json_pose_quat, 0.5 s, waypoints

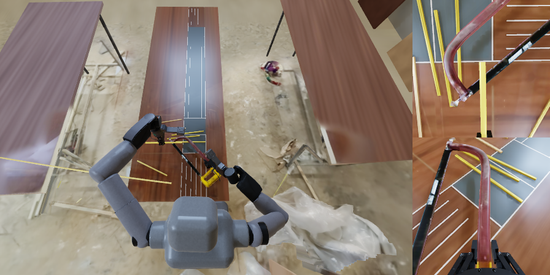R 416 -37 55, 56 51 -65, 67 -74 -1, 20. L 509 240 127, 0 0 -100, -100 -1 0, 7. Camera 44 -15 1226, 41 -1 -91, -1 -100 1
{"right": {"position": [0.416, -0.037, 0.055], "rotation": [0.153, -0.849, -0.325, -0.387], "gripper": 0.020}, "left": {"position": [0.509, 0.240, 0.127], "rotation": [0.000, 0.712, -0.702, 0.003], "gripper": 0.007}}

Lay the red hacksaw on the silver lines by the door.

{"right": {"position": [0.365, -0.001, 0.051], "rotation": [0.198, -0.802, -0.426, -0.369], "gripper": 0.000}, "left": {"gripper": 0.000}}
